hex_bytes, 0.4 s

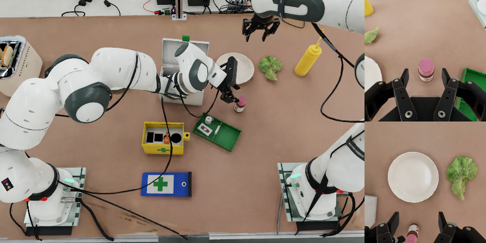R 306 801 777, 0 100 0, 100 0 2, 66. L 240 947 594, 70 71 -11, -16 1 -99, 65. Camera 1070, 0 90 44, 100 0 0

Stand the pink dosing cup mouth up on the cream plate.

7F67FC7FB80A7FD7FE3FD7FF804807800800800447
